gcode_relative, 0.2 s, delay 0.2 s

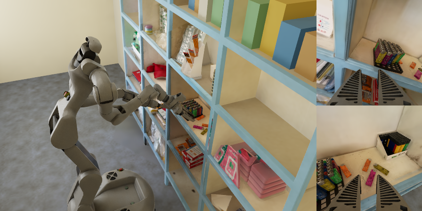R 620 -91 83, 71 -28 -65, -36 -93 1, 45. L 530 137 46, 87 -3 -49, 15 -93 32, 45. Base. Camera -183 -1477 1269, 30 77 -56, 93 -37 0

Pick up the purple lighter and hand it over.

T1 G91 G1 X3.8 Y-0.9 Z-9.0 A0.4 B0.1 C0.0 S46.8
T2 G91 G1 X0.0 Y0.0 Z0.0 A0.0 B0.0 C0.0 S46.3
